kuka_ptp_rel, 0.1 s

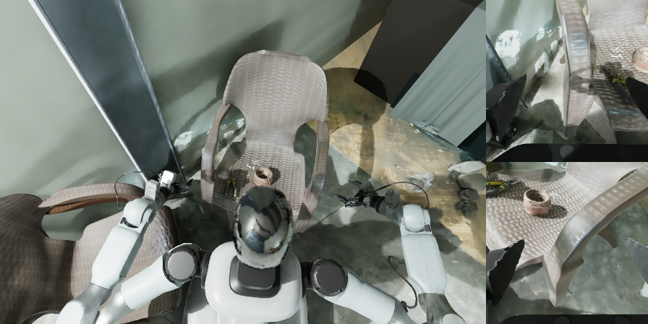R joints -138 22 106 111 60 -18 -51, 402 -357 306, 58 62 -53, 73 -68 0, 92. L joints 127 -37 -96 -138 -75 35 5, 391 333 300, 80 -26 -54, -30 -95 1, 92. Camera -144 37 1393, 50 3 -87, 10 -99 2

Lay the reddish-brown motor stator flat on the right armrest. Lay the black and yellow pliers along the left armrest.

R: PTP_REL {A1 -0.07, A2 -5.80, A3 -0.74, A4 -2.85, A5 -0.25, A6 0.81, A7 -0.88}
L: PTP_REL {A1 -1.48, A2 7.43, A3 3.70, A4 -0.98, A5 -5.70, A6 -2.55, A7 -10.83}
